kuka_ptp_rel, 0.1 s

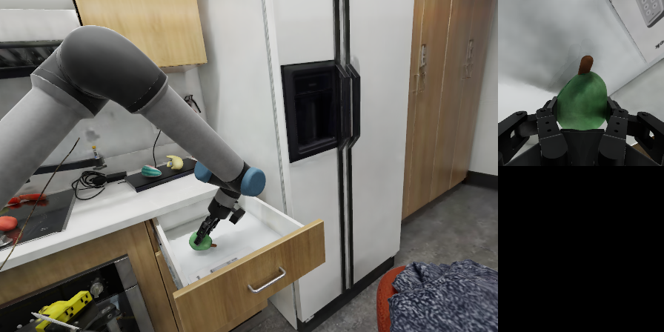R joints -179 -39 90 -108 -69 55, 529 228 -108, -52 35 -78, -79 -54 29, 52. Camera 190 -455 378, 63 71 -32, 71 -69 -13

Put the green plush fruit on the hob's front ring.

PTP_REL {A1 0.01, A2 -1.67, A3 0.00, A4 1.68, A5 0.01, A6 0.01}
GRIP(11.7)
